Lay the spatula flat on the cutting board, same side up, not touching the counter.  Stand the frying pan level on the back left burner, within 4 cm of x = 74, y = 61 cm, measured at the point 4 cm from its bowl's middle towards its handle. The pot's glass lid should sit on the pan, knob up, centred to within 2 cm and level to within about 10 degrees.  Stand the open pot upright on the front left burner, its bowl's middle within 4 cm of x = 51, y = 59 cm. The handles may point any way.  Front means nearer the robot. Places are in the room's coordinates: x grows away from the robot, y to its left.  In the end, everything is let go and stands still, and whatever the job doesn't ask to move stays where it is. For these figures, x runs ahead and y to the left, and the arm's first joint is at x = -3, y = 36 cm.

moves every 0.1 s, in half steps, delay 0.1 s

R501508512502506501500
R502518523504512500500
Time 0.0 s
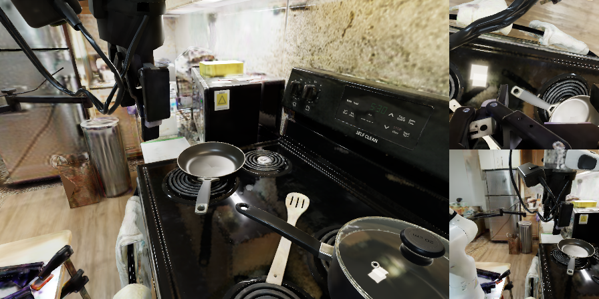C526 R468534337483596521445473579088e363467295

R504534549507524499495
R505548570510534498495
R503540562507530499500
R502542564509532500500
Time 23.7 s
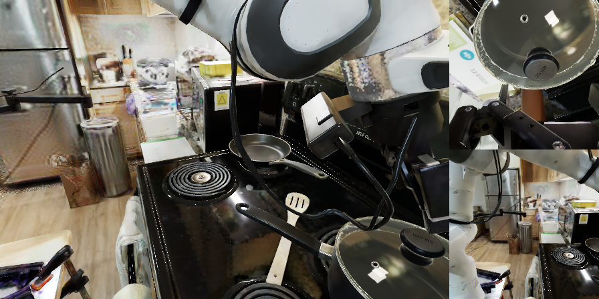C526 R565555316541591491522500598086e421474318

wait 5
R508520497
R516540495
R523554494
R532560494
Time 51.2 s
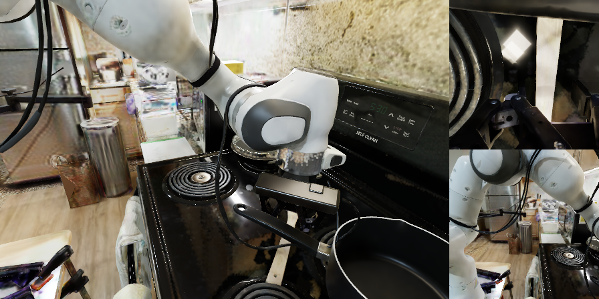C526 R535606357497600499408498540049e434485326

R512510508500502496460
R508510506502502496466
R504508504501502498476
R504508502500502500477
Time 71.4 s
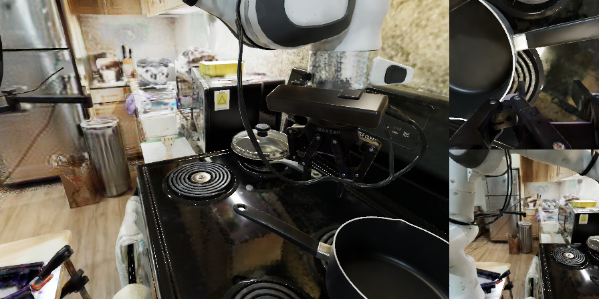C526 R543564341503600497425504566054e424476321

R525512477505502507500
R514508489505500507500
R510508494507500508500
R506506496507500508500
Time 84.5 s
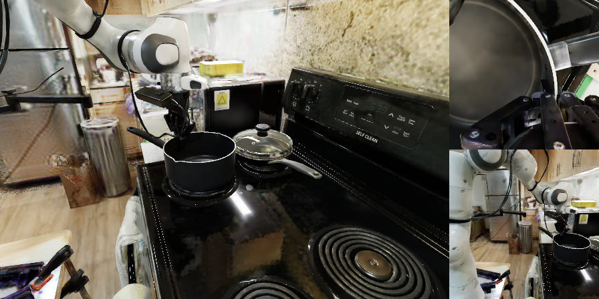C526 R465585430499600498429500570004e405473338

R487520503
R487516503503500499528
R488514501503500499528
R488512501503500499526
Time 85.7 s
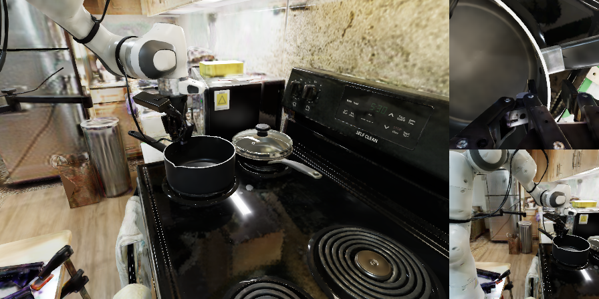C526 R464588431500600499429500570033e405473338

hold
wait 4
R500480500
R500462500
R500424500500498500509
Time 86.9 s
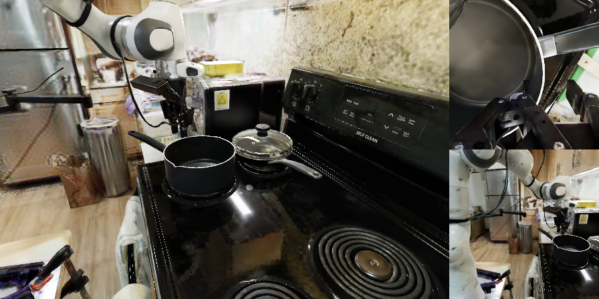C526 R465573431502600501429501570045e401470334

R491414496497498505500
R492452498496498507500
R491478500496498507500
R493492501496498507500
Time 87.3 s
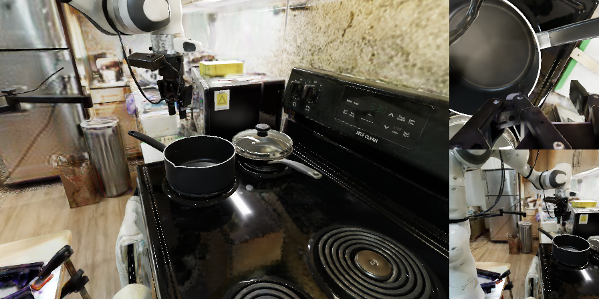C526 R465561431503600501429501570050e398469331

R493496501496498507500
R493496501498498508500
R493496501498498508500
R496496503499498506500
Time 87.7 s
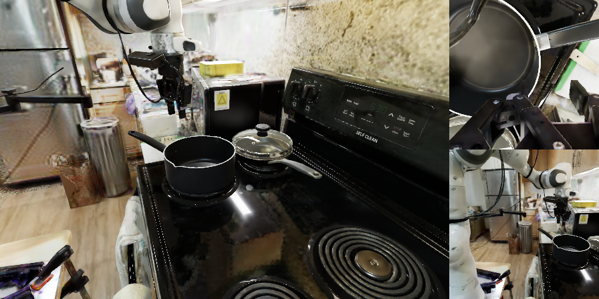C526 R464560430502600500429501570050e398469331

R500498504
R500502504
R500504504
R501504503
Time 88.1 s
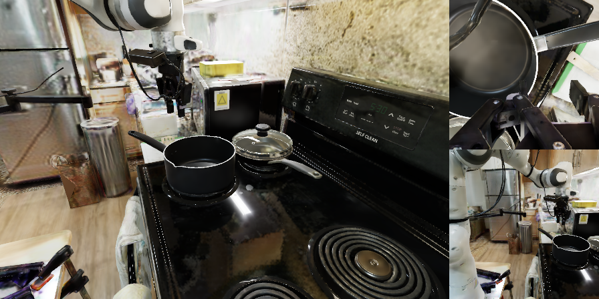C526 R464560431500600500428500570050e399469331

hold
hold
hold
hold
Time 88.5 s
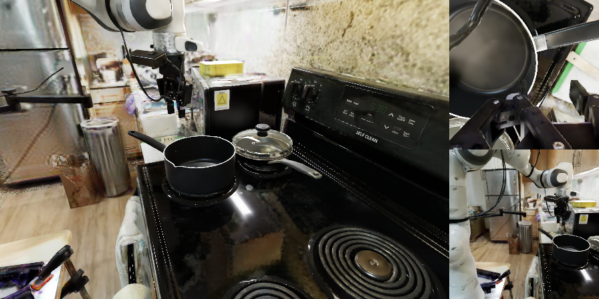C526 R464560431500600500428500570050e399469332

hold
hold
hold
hold
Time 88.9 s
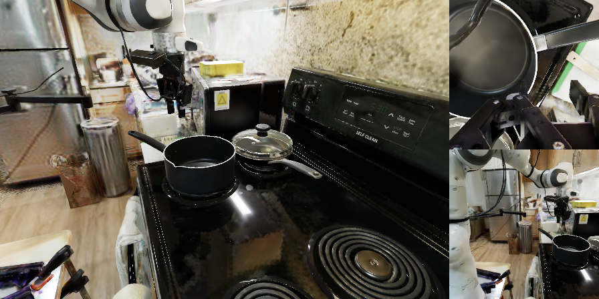C526 R464560431500600500428500570050e399469332

hold
hold
hold
hold
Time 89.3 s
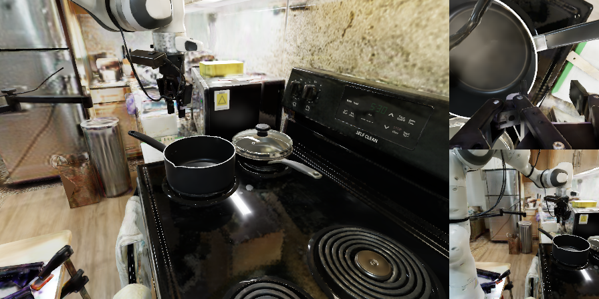C526 R464560431500600500428500570050e399469332

hold
hold
hold
hold
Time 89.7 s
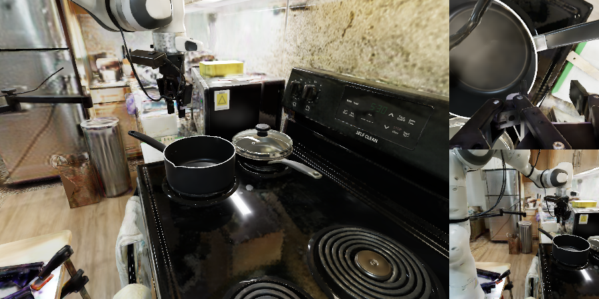C526 R464560431500600500428500570050e399469332

done
